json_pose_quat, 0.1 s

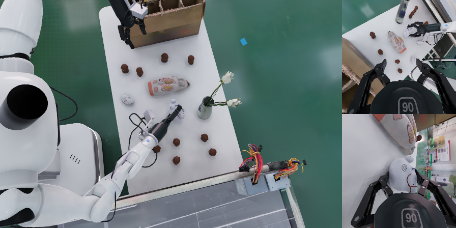R 481 120 45, 59 63 -52, 54 18 82, 89. L 354 401 287, 26 -48 -84, -59 -77 25, 96. Camera 404 -215 1333, 4 24 -97, 99 -15 0
{"right": {"position": [0.481, 0.120, 0.045], "rotation": [0.116, 0.429, 0.758, 0.478], "gripper": 0.089}, "left": {"position": [0.354, 0.401, 0.287], "rotation": [0.199, 0.918, -0.277, 0.203], "gripper": 0.096}}

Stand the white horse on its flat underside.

{"right": {"rotation": [0.117, 0.428, 0.758, 0.477], "gripper": 0.052}, "left": {"position": [0.354, 0.401, 0.286], "gripper": 0.097}}
